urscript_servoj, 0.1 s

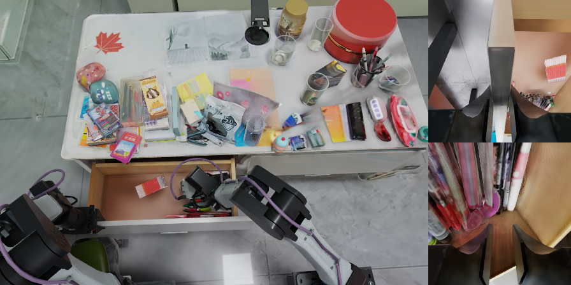R joints 48 144 73 1 20 -50, 345 1 320, 46 1 -89, 88 7 46, 25. L joints 39 113 46 -23 0 -49, 210 395 395, 0 -1 -100, 100 -3 0, 17. Camera 56 51 1362, 39 -2 -92, -6 -100 0
servoj([0.8378, 2.5211, 1.2803, 0.0112, 0.3481, -0.8654]) # right
rq_move(182) # right
servoj([0.6776, 1.9648, 0.7967, -0.4090, 0.0037, -0.8629]) # left
rq_move(205) # left

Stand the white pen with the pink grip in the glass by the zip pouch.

servoj([0.8131, 2.5490, 1.3054, 0.0576, 0.3699, -0.8917]) # right
rq_move(180) # right
rq_move(255) # left
